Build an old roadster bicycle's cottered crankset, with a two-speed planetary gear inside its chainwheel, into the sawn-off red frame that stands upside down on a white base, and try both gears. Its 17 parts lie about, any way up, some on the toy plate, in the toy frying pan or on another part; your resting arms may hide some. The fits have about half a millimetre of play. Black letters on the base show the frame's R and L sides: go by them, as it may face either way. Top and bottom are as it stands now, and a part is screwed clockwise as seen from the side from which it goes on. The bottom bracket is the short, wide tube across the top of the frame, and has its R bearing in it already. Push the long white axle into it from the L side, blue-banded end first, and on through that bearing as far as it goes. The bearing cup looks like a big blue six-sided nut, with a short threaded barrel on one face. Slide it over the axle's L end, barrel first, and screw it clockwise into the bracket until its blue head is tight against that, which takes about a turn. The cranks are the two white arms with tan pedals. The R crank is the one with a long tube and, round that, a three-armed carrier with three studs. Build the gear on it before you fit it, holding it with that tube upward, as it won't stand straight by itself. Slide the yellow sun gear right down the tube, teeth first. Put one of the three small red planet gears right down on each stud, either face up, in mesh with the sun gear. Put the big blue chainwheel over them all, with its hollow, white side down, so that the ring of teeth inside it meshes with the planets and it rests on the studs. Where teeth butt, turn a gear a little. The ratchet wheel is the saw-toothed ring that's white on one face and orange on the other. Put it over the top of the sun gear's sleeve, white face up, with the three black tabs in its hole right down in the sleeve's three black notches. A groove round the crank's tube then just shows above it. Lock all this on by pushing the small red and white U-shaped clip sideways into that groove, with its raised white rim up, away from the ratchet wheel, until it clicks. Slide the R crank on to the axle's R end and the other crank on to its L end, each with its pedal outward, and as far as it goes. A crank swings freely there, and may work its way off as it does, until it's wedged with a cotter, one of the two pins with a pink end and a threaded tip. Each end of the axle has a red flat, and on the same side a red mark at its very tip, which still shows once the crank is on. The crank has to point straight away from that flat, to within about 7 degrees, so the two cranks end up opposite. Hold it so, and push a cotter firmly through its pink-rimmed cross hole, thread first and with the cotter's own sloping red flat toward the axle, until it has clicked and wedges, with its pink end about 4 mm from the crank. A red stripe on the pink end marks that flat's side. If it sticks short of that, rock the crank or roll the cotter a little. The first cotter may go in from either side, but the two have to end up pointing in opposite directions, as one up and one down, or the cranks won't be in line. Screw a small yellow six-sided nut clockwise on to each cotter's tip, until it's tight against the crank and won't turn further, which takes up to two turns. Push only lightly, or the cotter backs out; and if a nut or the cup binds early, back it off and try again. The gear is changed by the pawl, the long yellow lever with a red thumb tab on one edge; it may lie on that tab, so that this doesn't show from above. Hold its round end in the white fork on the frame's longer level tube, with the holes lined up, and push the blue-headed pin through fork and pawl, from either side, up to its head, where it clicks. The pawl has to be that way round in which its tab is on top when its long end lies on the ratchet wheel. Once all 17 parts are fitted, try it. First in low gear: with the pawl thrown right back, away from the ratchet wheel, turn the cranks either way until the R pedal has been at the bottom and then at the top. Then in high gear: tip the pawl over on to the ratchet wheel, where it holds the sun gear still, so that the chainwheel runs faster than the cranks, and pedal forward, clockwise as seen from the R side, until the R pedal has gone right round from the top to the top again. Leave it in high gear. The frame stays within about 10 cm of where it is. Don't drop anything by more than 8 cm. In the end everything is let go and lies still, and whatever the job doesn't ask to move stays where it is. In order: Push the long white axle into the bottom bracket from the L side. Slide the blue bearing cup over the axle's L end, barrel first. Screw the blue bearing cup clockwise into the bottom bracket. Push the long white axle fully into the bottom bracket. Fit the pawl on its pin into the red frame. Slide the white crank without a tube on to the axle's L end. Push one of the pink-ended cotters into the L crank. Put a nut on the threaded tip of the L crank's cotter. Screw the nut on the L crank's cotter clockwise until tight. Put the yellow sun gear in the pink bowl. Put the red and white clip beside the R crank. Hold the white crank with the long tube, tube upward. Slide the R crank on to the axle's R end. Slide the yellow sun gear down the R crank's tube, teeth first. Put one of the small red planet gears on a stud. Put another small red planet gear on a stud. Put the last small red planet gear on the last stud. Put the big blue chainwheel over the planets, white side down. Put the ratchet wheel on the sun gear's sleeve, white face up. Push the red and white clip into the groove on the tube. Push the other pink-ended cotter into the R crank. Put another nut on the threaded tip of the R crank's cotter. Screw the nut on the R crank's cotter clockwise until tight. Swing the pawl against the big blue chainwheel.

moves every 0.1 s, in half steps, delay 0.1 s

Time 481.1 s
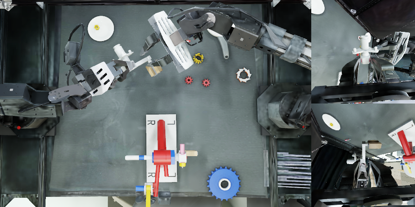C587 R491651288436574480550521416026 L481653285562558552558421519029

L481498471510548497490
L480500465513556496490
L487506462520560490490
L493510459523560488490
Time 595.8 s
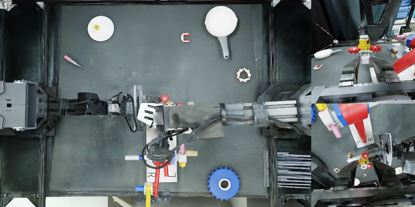C587 R508664249499600499404500527040 L511682256600500500500499400028

R562464427499472512517
R559484435501472511510
R542494459501480506500
R543500456500480504500
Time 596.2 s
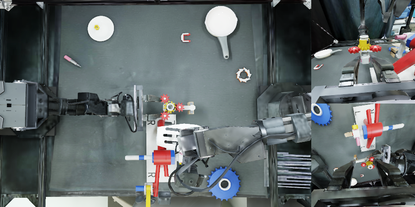C587 R517657236491600498401491511057 L511682256600500500500499400028

R548508453500478504500
R556508438499472507500
R541508453500478504500
R542516454501478502500
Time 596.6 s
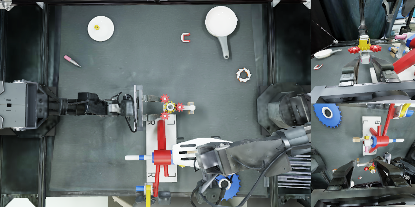C587 R524656227487599496401487498057 L511682256600500500500499400028

R546524454501476502500
R556526443501470502500
R541520457501478502500
R539528458502478499500
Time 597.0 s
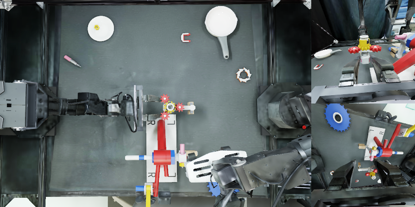C587 R532659219486599493403485484057 L511682256600500500500499400028

R543536456504476498500
R551542445504470498500
R539532458503478496500
R537538463503478496500
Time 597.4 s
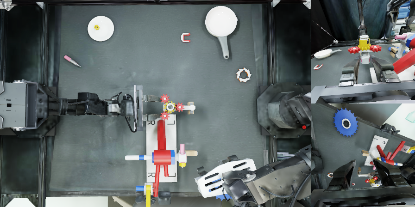C587 R539663210487599492406485470057 L511682256600500500500499400028

R540546460504476496500
R549554451506472495500
R537544463506480495500
R535550467505480493500
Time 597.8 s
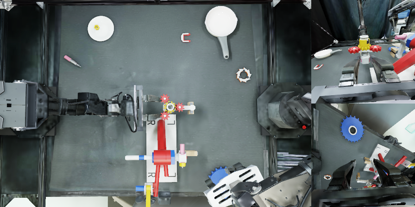C587 R545668203489599491411486457057 L511682256600500500500499400028

R537558466507478492500
R546566457509474491500
R538552468507480492500
R535554471509480491500
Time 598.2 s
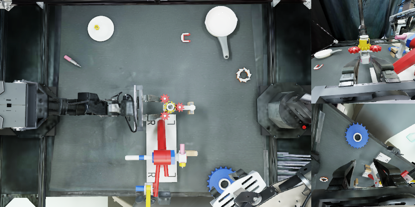C587 R551676196492599492416489446057 L511682256600500500500499400028

R531558473510482493500
R535558471509482491500
R532550475508484494500
R524540486508488494500
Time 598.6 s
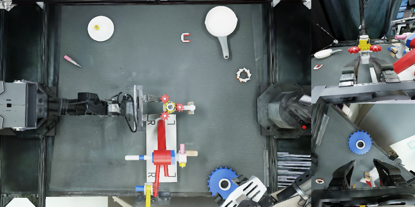C587 R555683190496600495422494438057 L511682256600500500500499400028

R521536489506490495500
R518532495506490495500
R515530495506492495500
R516530496506494495500
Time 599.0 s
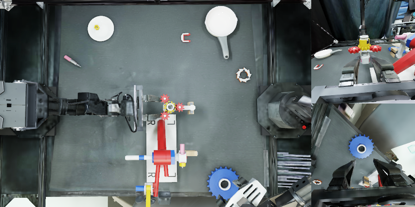C587 R558687187498600496425496434057 L511682256600500500500499400028

R516528496507494496500
R515524495505494497500
R514524497505494497500
R511522499504496496500
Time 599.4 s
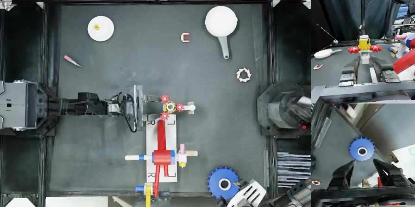C587 R559689186499600498427498432057 L511682256600500500500499400028

R508518503504496496500
R507514505
R506512504
R504512504
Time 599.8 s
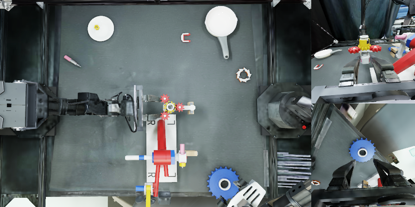C587 R560691185500600499428499431057 L511682256600500500500499400028

R506512504
R504506504
R504506504
R504504503
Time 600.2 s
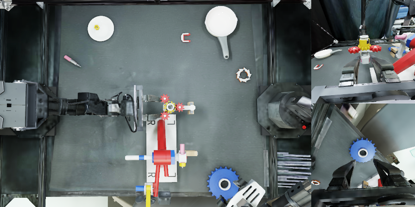C587 R560691186501600499428500431057 L511682256600500500500499400028

hold
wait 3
R501506502
R501512502501498502500
R500512500
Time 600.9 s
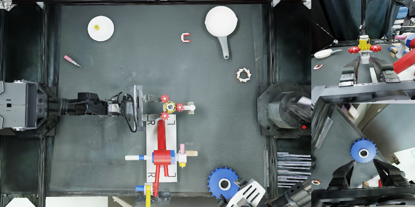C587 R561692186501600500428501430057 L511682256600500500500499400028

R500514500
R498516501
R498514501
R500514500501498502500
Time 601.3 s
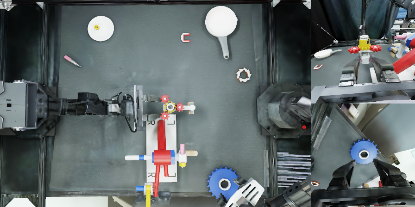C587 R561695186501600500429501430057 L511682256600500500500499400028

R498516501
R498514501
R498514501
R497514499
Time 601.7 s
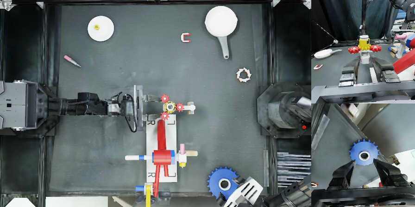C587 R561697186501600501429501429057 L511682256600500500500499400028

R497512499
R498512501
R497514499
R497514499
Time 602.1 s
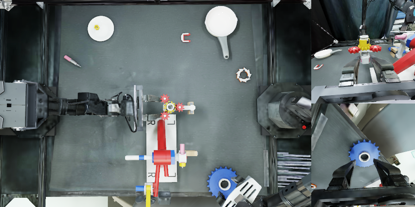C587 R561700186501600501429501429057 L511682256600500500500499400028

R498514501
R498514501
R498514501
R498512501
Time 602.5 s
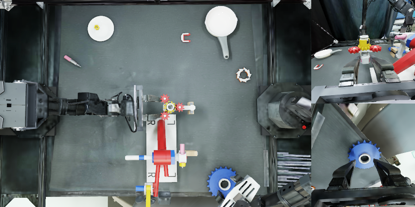C587 R561702186501600501430501429057 L511682256600500500500499400028

R496510502
R498506501
R498506501
R497506499
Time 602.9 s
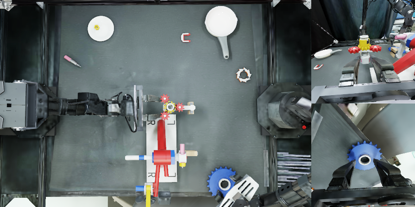C587 R561704186501600501430501429057 L511682256600500500500499400028

R496508500
R496508502
R500500500
R500500500
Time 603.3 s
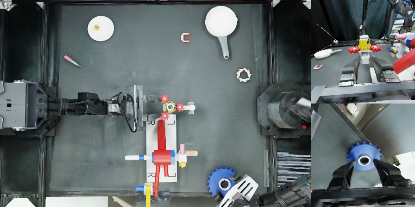C587 R561704186500600500430500429057 L511682256600500500500499400028

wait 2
R501500502500500500495
R501500502500500500495
R503502501500500500490
R501502502500500500490
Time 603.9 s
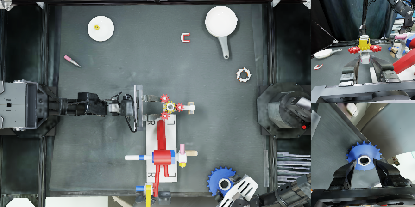C587 R561704186500600500430500429052 L511682256600500500500499400028

R500500500500500500490
R500500500500500500490
R499502503502500499490
R498500501500500500490
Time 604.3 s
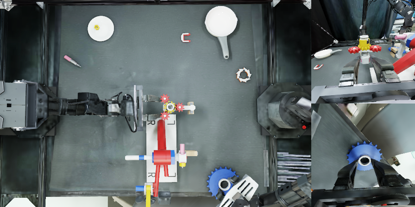C587 R561704186500600500430500429041 L511682256600500500500499400028

R499502503500500500495
R498502501500500500495
R501502502500500500495
R498500501500502500505
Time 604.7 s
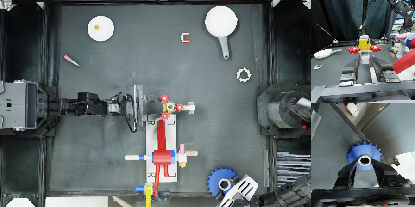C587 R561704186500600500430500429040 L511682256600500500500499400028

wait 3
R501478502
R500452500
R499434498
R491424491
R491444487495500503500
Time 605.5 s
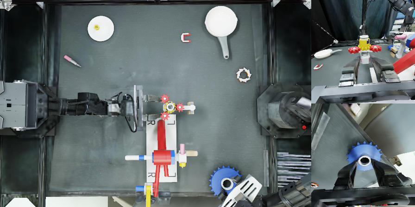C587 R562699188502600503430504429040 L511682256600500500500499400028

R492464488495500503500
R491478487496500504500
R490480489494500505500
R489480487494500505500
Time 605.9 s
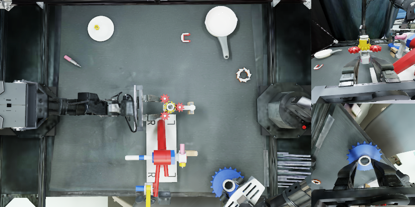C587 R562696188502600503430504429040 L511682256600500500500499400028

R490482489494500505500
R493486490
R495492494
R496496497
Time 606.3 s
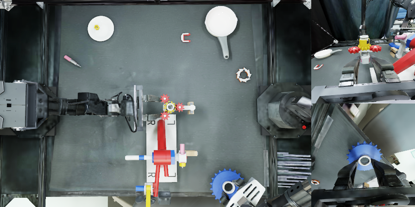C587 R561694187501600501430501429040 L511682256600500500500499400028

hold
hold
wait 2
R489476514496506502500
R477452530494512505500
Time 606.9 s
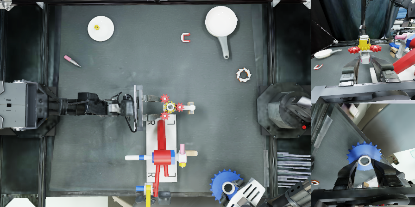C587 R561693186500600500430500429040 L511682256600500500500499400028

R461426551490522507500
R448414571490528507500
R442410581491532509500
R439414584493534508500
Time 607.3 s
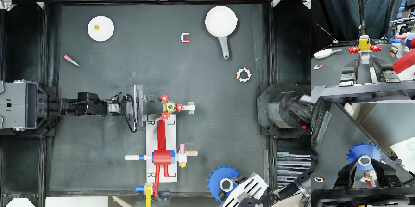C587 R555680194495600495422493438040 L511682256600500500500499400028

R438418585493536508500
R435420589495536507500
R442436581496532504500
R448450571498528501500
